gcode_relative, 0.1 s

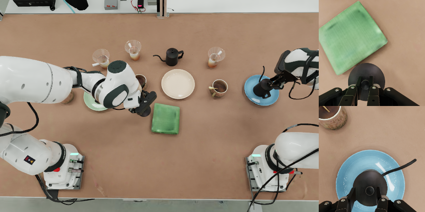R 383 -572 127, 13 21 -97, 87 -50 1, 40. L 239 107 105, -13 -20 -97, -77 64 -3, 16. Camera -92 12 1041, 35 1 -94, 1 -100 -1

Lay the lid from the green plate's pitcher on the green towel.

T1 G91 G1 X-0.1 Y-0.4 Z0.1 A0.0 B0.0 C0.0 S39.8
T2 G91 G1 X-5.8 Y-14.6 Z-4.2 A-0.1 B-0.2 C-3.9 S0.0
